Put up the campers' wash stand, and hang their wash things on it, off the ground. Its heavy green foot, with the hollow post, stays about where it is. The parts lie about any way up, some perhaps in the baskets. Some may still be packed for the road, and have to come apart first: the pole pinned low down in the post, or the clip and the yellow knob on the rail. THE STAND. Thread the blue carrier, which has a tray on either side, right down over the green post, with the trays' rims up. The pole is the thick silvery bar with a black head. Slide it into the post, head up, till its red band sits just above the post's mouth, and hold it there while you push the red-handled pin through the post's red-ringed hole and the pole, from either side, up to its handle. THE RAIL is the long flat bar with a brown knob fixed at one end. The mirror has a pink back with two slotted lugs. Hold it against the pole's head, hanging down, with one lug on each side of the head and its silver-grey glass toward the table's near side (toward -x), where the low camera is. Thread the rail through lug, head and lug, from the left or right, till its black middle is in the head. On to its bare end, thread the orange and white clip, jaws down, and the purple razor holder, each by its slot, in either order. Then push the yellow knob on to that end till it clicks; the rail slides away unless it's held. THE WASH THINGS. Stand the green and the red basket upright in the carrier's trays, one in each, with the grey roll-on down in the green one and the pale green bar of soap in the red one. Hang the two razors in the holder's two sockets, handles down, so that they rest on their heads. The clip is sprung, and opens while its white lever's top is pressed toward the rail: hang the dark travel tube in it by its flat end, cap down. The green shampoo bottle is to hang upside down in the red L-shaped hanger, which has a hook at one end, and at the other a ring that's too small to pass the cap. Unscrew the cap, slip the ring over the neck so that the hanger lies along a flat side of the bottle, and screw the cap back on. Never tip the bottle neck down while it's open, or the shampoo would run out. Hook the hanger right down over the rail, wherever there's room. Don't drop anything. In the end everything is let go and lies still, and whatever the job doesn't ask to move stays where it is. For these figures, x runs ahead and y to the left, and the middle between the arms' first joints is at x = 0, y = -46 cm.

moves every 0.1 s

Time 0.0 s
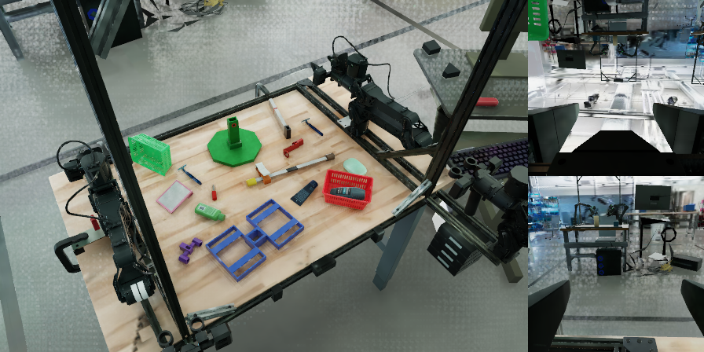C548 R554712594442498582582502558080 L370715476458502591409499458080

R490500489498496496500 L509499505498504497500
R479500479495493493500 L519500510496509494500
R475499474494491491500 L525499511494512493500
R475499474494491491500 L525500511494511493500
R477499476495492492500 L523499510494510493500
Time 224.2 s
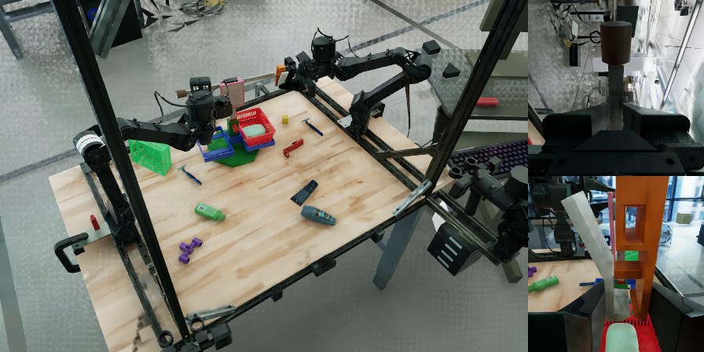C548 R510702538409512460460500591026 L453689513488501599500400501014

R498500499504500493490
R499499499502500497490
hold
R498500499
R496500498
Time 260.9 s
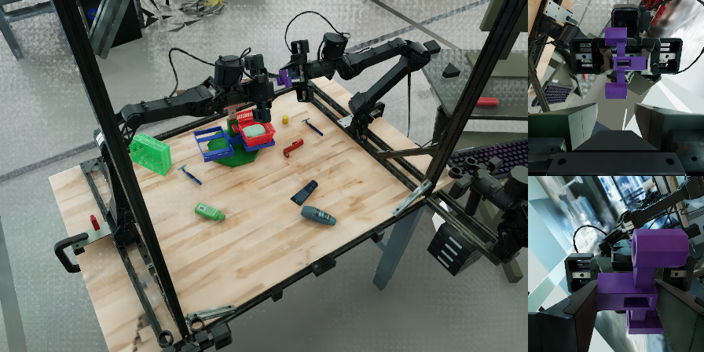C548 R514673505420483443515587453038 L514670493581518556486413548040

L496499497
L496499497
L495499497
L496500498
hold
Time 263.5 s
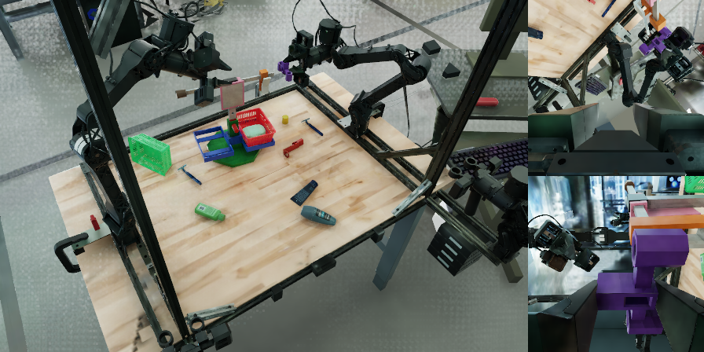C548 R516684533421497439499600497038 L478658484578551536497446584037

R500529512506500501490 L475509509486495503500
R500525511505501501490 L479507508488496502500
R501511504 L481510512489495501500
R500502500 L479514517486493501500
L482512514489494501500
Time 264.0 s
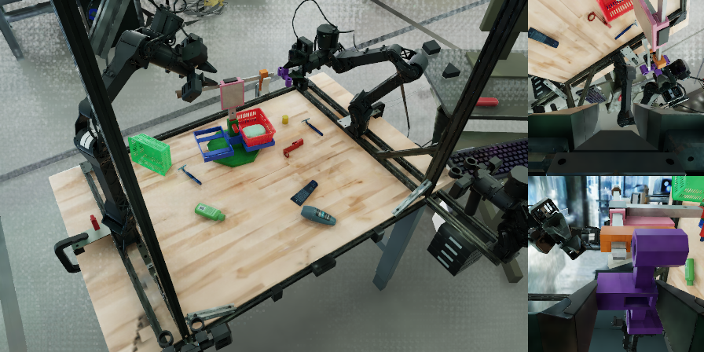C548 R517691536421499439498600502038 L467663490573561531490466593037

L484513514490493501500
L482516519489492501500
L481517519489493501500
L482518519490492500500
L482520520490492500500
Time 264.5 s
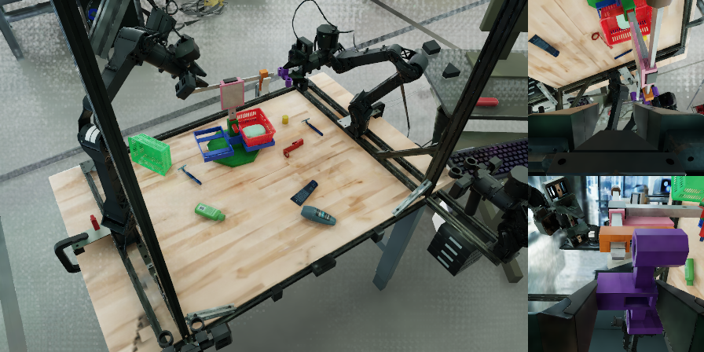C548 R517691535421499439498600502038 L458671498568567528478482596037

L481522523490491500500
L483523522490492500500
L485522519492493500500
L488520516493493500500
L492513511496495500500
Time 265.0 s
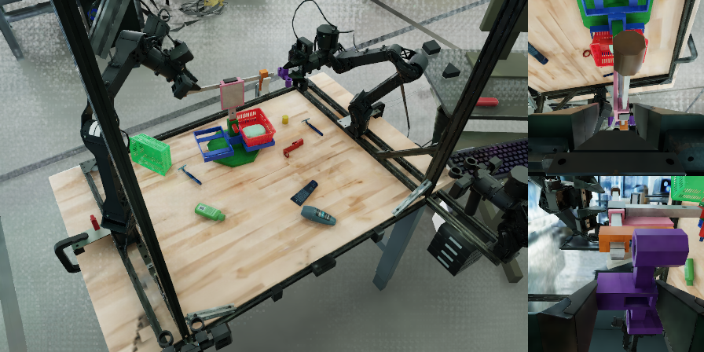C548 R517691535421499439498600502038 L450682508564571527465496594037

L500512508497498500500
L504512506
L505511506499499500500
L504509505
L502504503
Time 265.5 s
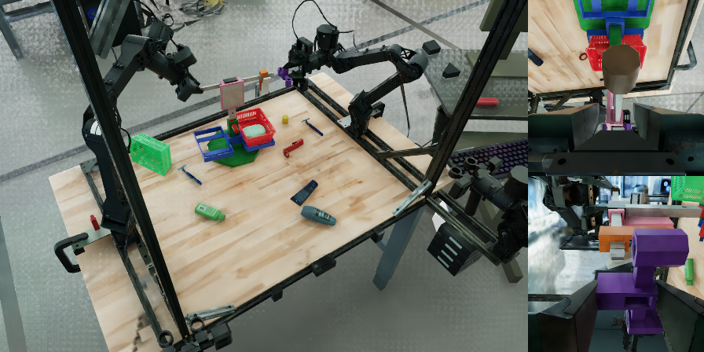C548 R517691535421499439498600502038 L452686510564572527464498593037

L502504502
L503504502
L504504502
L503504502
L503504502
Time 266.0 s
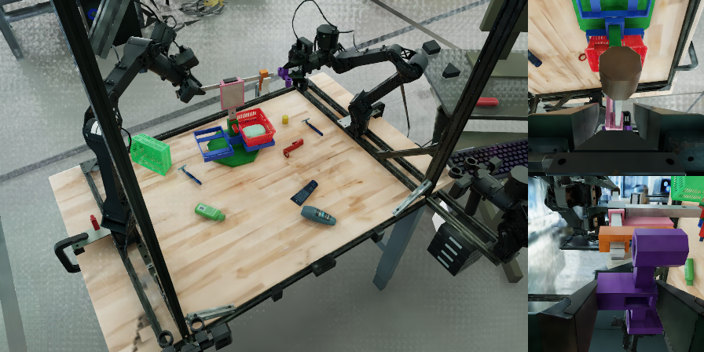C548 R517691535421499439498600502038 L453688511564572527464498593037

L503504502
L503502501
L501501501500499500464
L500501500499500500464
L500500500500500500476
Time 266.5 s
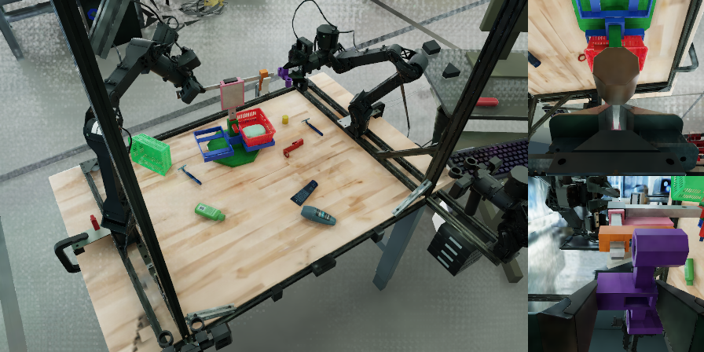C548 R517691535421499439498600502038 L454689511564572527463498593006

L500499501500500500495
L500500501500500500495
L500499500500500500495
hold
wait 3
R498498499
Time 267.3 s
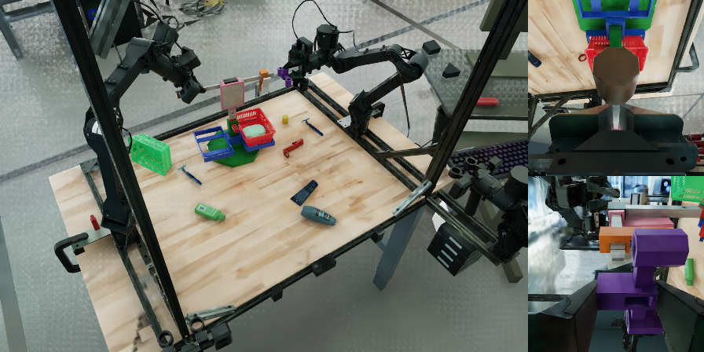C548 R516691535421499439498600502038 L454689511564572526463498593006

R495497498
R492495496
R490494496
R491493496500501501490
R492494497
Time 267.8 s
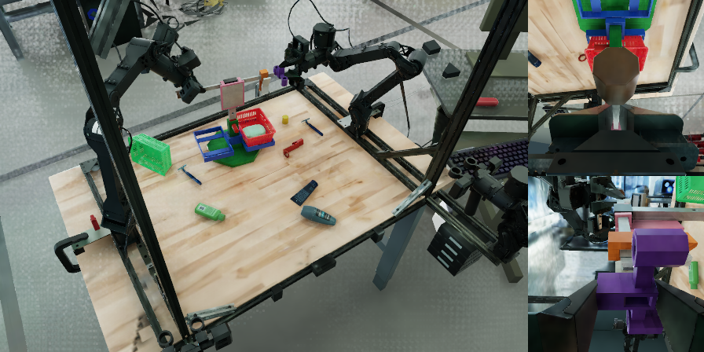C548 R513689534420499439497600502038 L454689511564572526463498593006

R496497498
hold
R497500500
R496500499
R495500498
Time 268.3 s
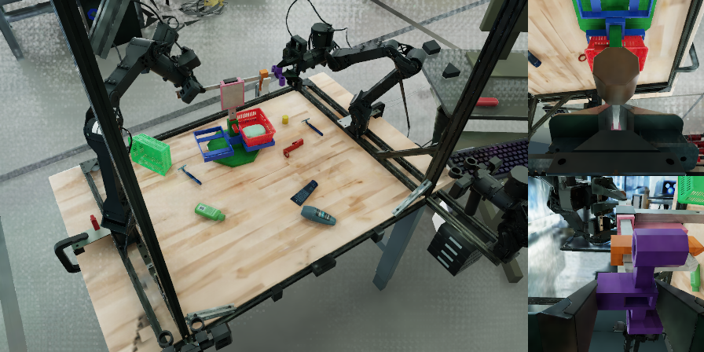C548 R511688533420499440497600502038 L454689511564572526463498593006

R494499498
R494500498
R494500498
R496499499
R496500499
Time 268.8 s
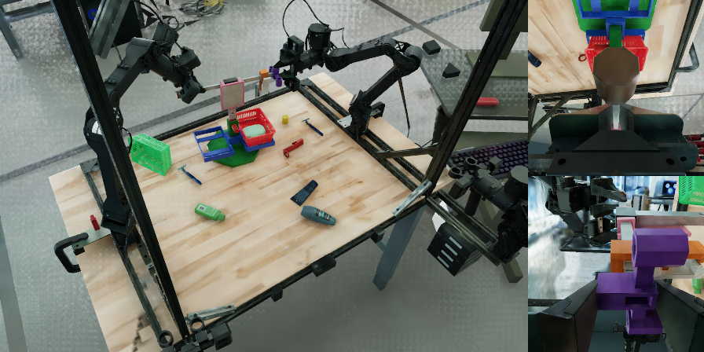C548 R508688532420499440497600502038 L454689511564572526463498593006

R496500498
R496500498
R496500499
R496500499
R497499499
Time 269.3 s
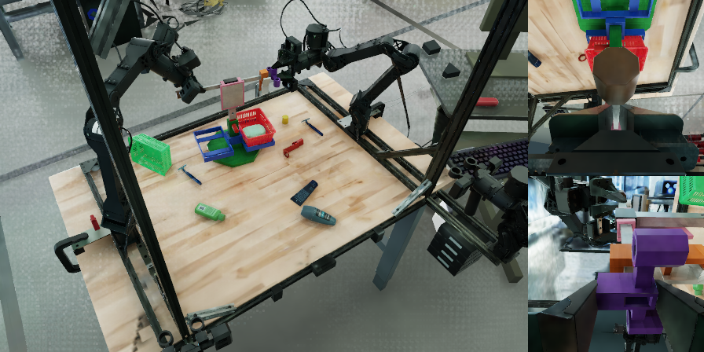C548 R507688531420499440497600502038 L454689511564572526463498593006

hold
hold
hold
R496499499
R493499497
R489500496
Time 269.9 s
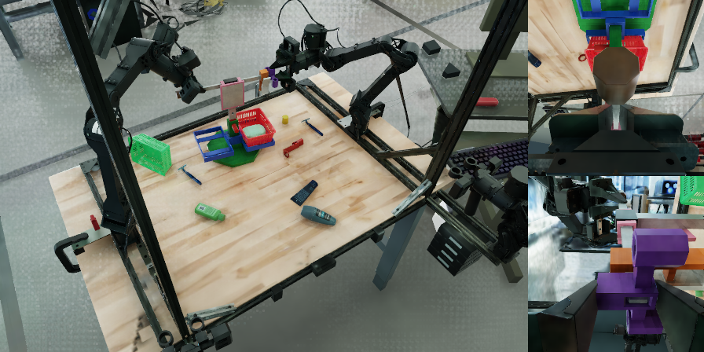C548 R505688530420499440498600502038 L454689511564572526463498593006

R488500496
R492500498
R493499498
R493500498
R493500498
